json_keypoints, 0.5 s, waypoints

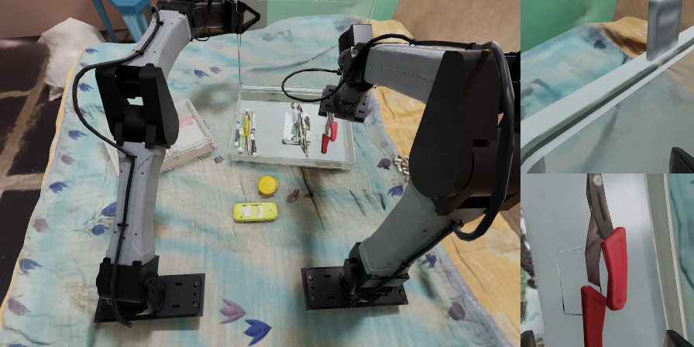R 405 -237 122, 37 -13 -92, -29 -96 2, 61. L 653 -10 250, 53 -80 -27, -79 -59 18, 61. Camera -34 -3 603, 49 -4 -87, -5 -100 1
{"right": {"points": [361.1, -222.3, 232.5, 416.9, -198.6, 121.3, 393.6, -276.2, 122.6]}, "left": {"points": [589.0, 85.9, 282.3, 620.9, -34.0, 256.8, 685.1, 13.6, 242.5]}}

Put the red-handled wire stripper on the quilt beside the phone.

{"right": {"points": [368.1, -229.1, 235.4, 426.1, -205.1, 125.5, 403.0, -281.8, 125.8]}, "left": {"points": [588.8, 85.8, 282.6, 621.1, -33.9, 257.0, 684.8, 13.5, 242.8]}}
